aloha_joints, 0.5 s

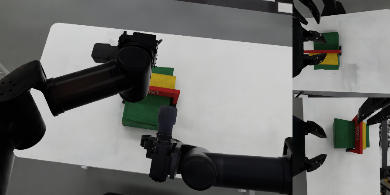R joints -50 -26 99 -108 -110 -8 -80, 324 -1 85, 38 -2 -93, -4 -100 0, 70. L joints -63 20 -80 -82 160 -59 79, 488 94 150, -1 0 -100, 100 -4 -1, 43. Camera 141 28 926, 37 4 -93, 12 -99 0
[-1.106, 0.353, -1.404, -1.425, 2.796, -1.023, 1.380, 0.43, -0.871, -0.459, 1.724, -1.893, -1.915, -0.144, -1.402, 0.71]

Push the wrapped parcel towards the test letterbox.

[-1.133, 0.456, -1.421, -1.541, 2.819, -1.036, 1.388, 0.44, -0.904, -0.529, 1.744, -2.001, -1.927, -0.163, -1.425, 0.71]
